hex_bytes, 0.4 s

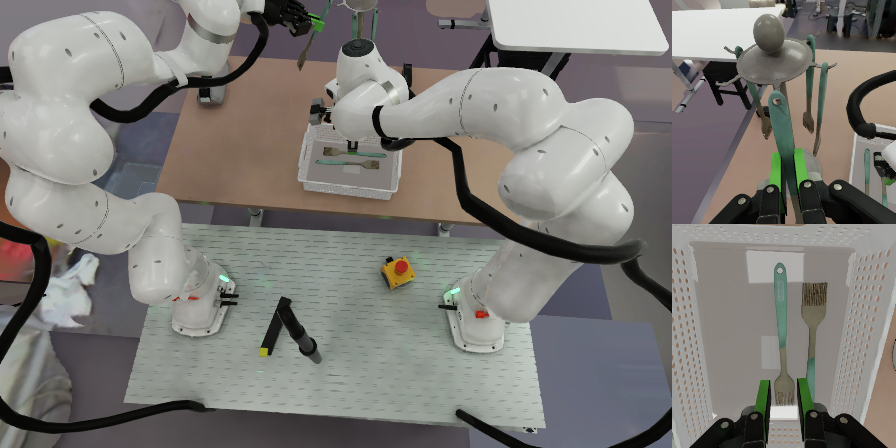R 51 882 640, 0 100 0, 7 0 100, 28. L -47 628 831, 83 50 25, 29 0 -96, 13. Camera 980, 0 91 40, 100 0 0

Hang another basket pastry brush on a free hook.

9D47FAB127F97FE804B007E27F988C800800800FF7
